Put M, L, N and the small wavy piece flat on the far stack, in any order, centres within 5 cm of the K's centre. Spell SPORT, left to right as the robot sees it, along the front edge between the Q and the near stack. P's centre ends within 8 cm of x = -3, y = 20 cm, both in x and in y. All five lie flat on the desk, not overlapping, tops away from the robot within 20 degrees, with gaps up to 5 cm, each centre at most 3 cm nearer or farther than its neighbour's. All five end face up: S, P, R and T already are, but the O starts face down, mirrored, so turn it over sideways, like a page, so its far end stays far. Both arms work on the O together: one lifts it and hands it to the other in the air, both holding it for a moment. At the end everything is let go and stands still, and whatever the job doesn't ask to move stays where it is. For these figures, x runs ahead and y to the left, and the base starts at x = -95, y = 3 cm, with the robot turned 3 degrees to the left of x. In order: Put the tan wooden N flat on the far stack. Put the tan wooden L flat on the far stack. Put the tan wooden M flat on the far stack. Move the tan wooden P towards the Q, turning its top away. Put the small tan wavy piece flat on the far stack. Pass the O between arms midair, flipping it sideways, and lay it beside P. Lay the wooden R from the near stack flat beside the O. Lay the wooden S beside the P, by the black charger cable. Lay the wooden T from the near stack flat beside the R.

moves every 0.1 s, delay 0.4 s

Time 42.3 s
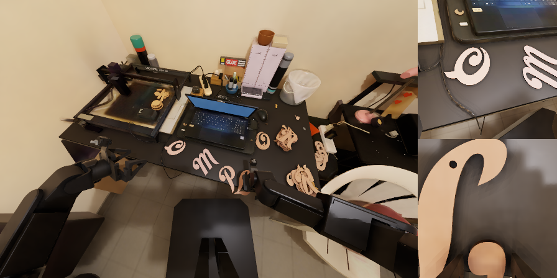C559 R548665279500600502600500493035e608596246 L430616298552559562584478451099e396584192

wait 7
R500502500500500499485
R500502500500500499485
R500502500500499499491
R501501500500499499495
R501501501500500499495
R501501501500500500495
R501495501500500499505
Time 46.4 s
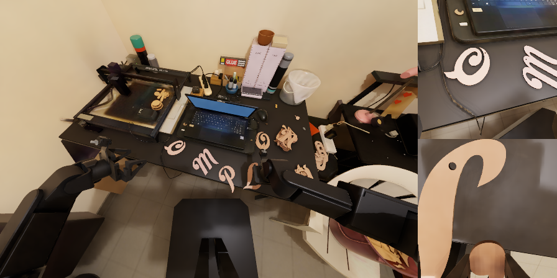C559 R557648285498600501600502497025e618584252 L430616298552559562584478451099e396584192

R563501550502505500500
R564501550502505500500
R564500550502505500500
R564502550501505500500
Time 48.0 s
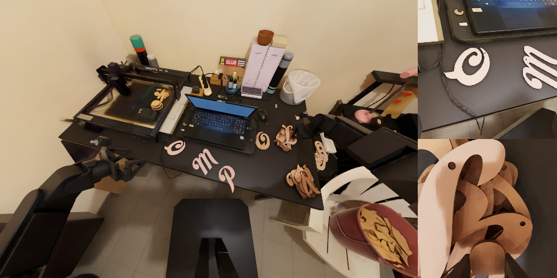C559 R621655343489599510599511499025e622567271 L430616298552559562584478451099e396584192

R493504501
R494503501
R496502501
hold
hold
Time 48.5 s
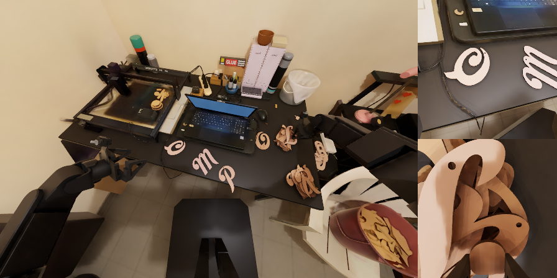C559 R621656343489599510599511498025e621567272 L430616298552559562584478451099e396584192

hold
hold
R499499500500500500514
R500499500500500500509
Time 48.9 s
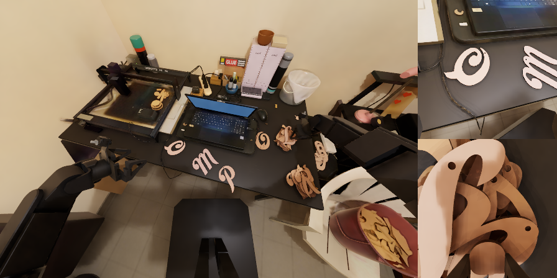C559 R620657343489599509599512498025e621568272 L430616298552559562584478451099e396584192

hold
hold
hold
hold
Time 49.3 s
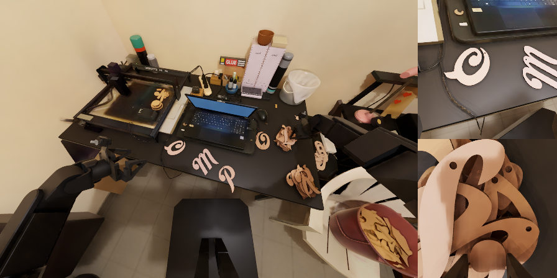C559 R619657344488599510599512498031e621568272 L430616298552559562584478451099e396584192

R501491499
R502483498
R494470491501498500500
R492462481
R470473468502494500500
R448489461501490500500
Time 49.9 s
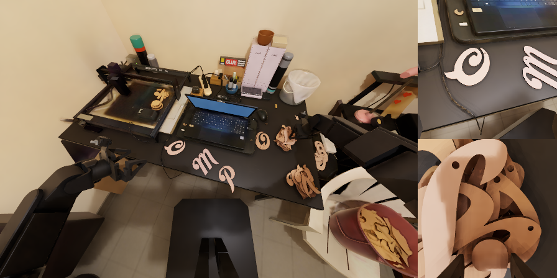C559 R618656344489599509599512499034e622567271 L430616298552559562584478451099e396584192

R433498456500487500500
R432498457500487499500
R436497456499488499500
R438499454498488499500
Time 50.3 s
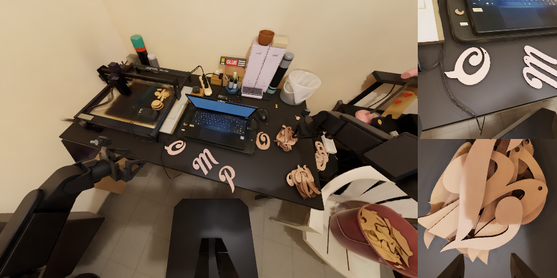C559 R613646336491599509600509500034e629564263 L430616298552559562584478451099e396584192

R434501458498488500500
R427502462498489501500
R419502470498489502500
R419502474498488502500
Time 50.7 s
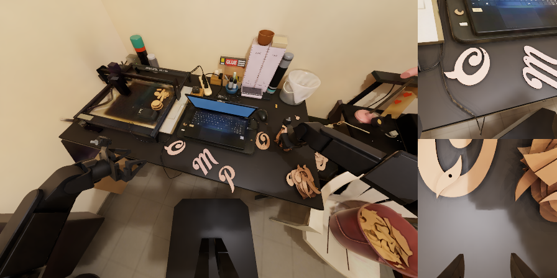C559 R589645321494599508599505513034e629569257 L430616298552559562584478451099e396584192

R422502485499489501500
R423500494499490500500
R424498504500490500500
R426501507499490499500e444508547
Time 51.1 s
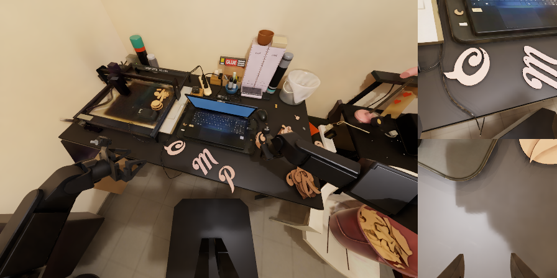C559 R563647309496600505597502525034e621577260 L430616298552559562584478451099e396584192

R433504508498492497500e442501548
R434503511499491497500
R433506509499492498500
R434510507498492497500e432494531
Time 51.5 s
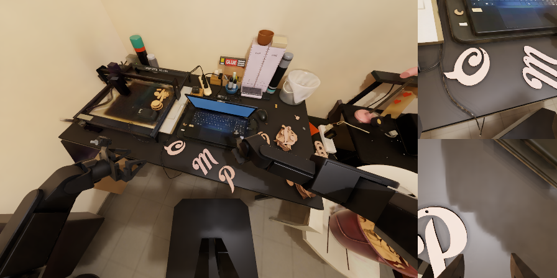C559 R532647306496600504592503539034e601587272 L430616298552559562584478451099e396584192

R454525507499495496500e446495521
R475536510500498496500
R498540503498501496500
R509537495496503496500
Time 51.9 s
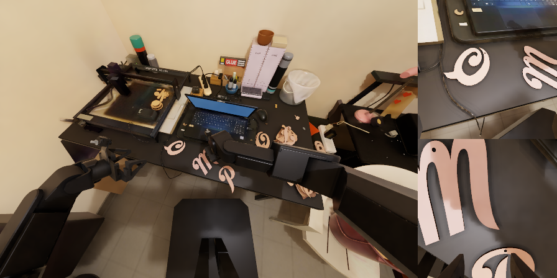C559 R504648309497600502587502550034e578589286 L430616298552559562584478451099e396584192

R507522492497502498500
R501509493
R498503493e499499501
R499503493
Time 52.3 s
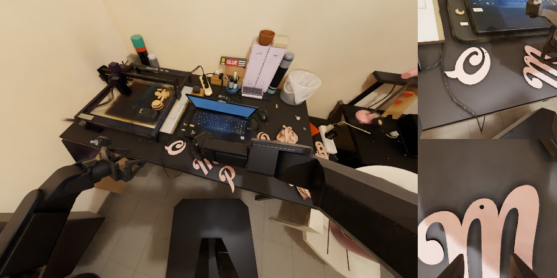C559 R493658314499600504585498553034e563588291 L430616298552559562584478451099e396584192

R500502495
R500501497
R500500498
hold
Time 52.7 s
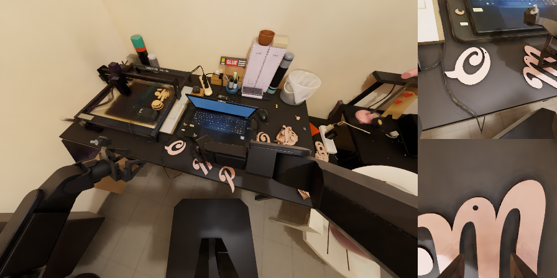C559 R494662313500600503585498552034e562589290 L430616298552559562584478451099e396584192

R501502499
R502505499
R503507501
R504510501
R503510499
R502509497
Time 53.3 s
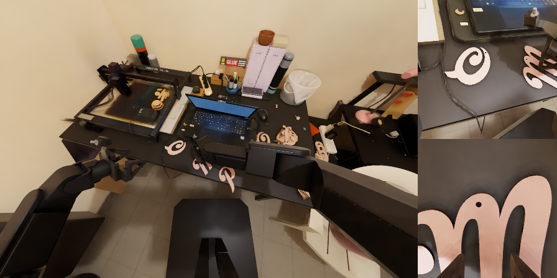C559 R494662312500600503585499553034e562589290 L430616298552559562584478451099e396584192

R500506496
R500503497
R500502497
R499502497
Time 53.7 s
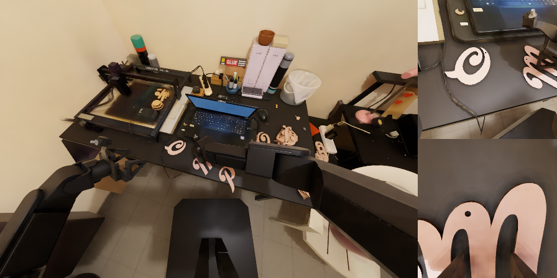C559 R495665313501600503585498553034e562589290 L430616298552559562584478451099e396584192

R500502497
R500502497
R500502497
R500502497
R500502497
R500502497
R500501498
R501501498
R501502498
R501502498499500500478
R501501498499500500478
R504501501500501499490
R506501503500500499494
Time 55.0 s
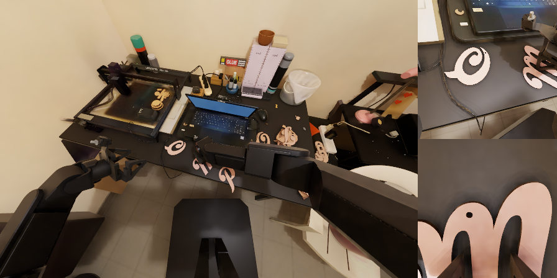C559 R495665313501600503585498553034e561590289 L430616298552559562584478451099e396584192

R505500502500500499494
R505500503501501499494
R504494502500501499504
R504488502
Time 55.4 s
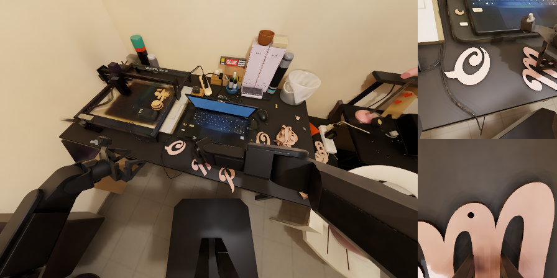C559 R493665312499600502585500553018e561590289 L430616298552559562584478451099e396584192

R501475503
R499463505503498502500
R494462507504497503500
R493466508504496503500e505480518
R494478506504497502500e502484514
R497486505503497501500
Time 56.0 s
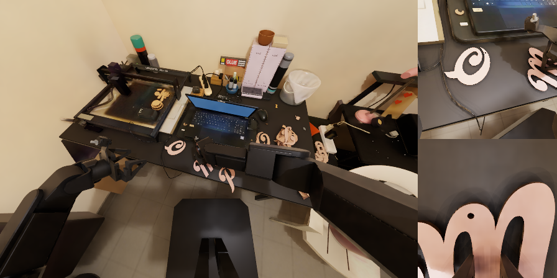C559 R496663310502600498587499550018e562590289 L430616298552559562584478451099e396584192

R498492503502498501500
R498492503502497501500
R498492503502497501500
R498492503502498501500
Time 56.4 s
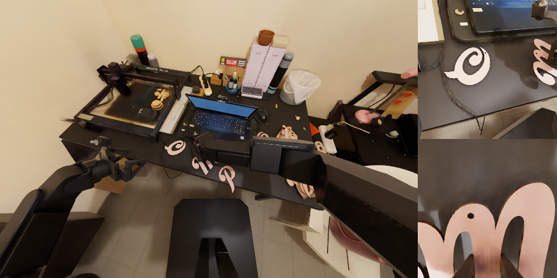C559 R495655311501600499586500551018e564586293 L430616298552559562584478451099e396584192

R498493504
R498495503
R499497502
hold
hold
